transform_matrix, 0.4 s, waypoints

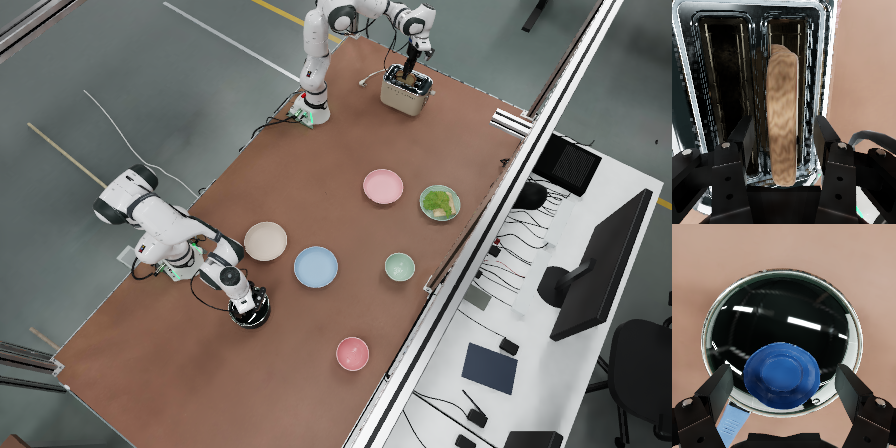R 379 -537 129, 0 0 -100, 28 -96 0, 88. L 338 857 209, 1 -31 -95, 5 -95 31, 50. Camera 926 -750 1895, -23 37 -90, 84 55 2
right matrix: 0.960 0.280 0.001 0.379 0.280 -0.960 -0.002 -0.537 0.000 0.003 -1.000 0.129; gripper: 0.088
left matrix: 0.998 0.054 0.011 0.338 0.055 -0.948 -0.312 0.857 -0.006 0.313 -0.950 0.209; gripper: 0.050

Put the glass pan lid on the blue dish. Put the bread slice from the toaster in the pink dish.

right matrix: 0.961 0.278 0.000 0.379 0.278 -0.961 0.002 -0.537 0.000 -0.002 -1.000 0.128
left matrix: 0.998 0.055 0.011 0.340 0.055 -0.949 -0.310 0.859 -0.006 0.310 -0.951 0.211
